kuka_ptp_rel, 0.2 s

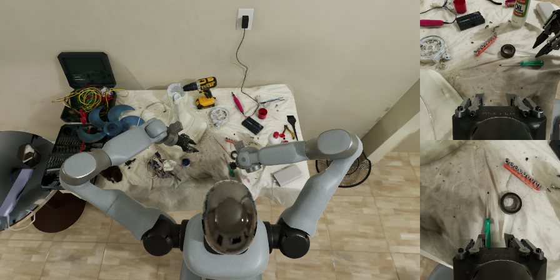R joints -117 -66 73 123 160 -13 39, 404 -64 60, 31 13 -94, 37 -93 0, 34. L joints 112 35 -62 -106 -80 26 35, 474 137 131, 19 -54 -82, -94 -34 1, 42. Camera -160 33 1273, 51 3 -86, 2 -100 -2

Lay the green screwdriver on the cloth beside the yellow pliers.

R: PTP_REL {A1 -0.28, A2 0.10, A3 0.57, A4 1.32, A5 -0.13, A6 1.17, A7 0.87}
R: GRIP(33.9)
L: GRIP(41.8)
